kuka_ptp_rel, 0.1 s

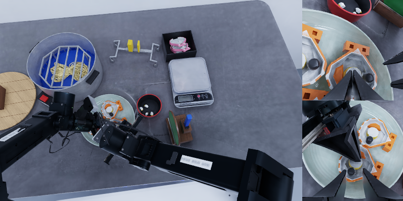R joints 62 107 70 -16 18 7, 263 85 67, 53 37 -76, 72 -68 17, 21. L joints -13 99 51 -21 49 35, 297 108 33, 4 -77 -63, -83 -38 41, 0. Camera 60 -22 763, 40 -2 -92, -10 -100 -2

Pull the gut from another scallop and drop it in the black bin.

R: PTP_REL {A1 -0.64, A2 1.26, A3 -1.28, A4 3.88, A5 -1.47, A6 0.33}
R: GRIP(21.3)
L: PTP_REL {A1 -0.04, A2 -0.06, A3 -0.03, A4 0.04, A5 -0.11, A6 -0.02}
